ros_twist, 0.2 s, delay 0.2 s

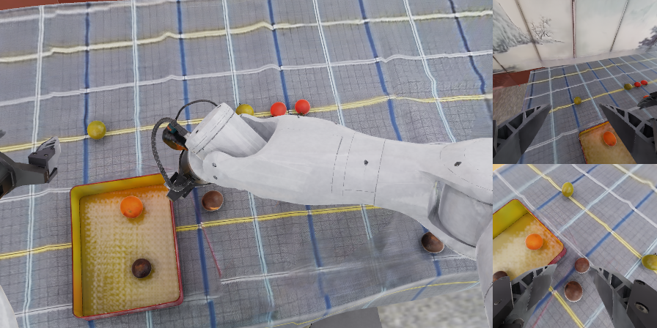R 438 72 86, 29 30 -91, 71 -71 -1, 56. L 460 301 239, 78 -21 -59, -27 -96 -1, 79. Camera 89 15 901, 40 -5 -92, -13 -99 0

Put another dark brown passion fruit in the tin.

right_twist: {linear: {x: 0.006, y: -0.010, z: -0.059}, angular: {x: 0.00, y: 0.00, z: -0.01}}
right_gripper: {position: 0.057}
left_twist: {linear: {x: 0.000, y: 0.000, z: 0.000}, angular: {x: 0.00, y: 0.00, z: 0.00}}
left_gripper: {position: 0.079}
